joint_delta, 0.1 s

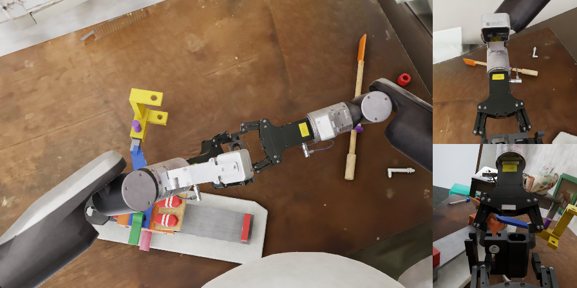R joints 5 57 -31 -86 43 -37 59, 341 -144 139, 14 99 -7, 95 -12 27, 59. L joints -75 32 95 -108 -42 25 -22, 329 -120 167, 4 -77 -64, -95 17 -28, 58. Camera 154 5 979, 25 -12 -96, -44 -90 0

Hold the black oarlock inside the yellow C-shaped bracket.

R498497500498496495495459 L500500500500500500500459
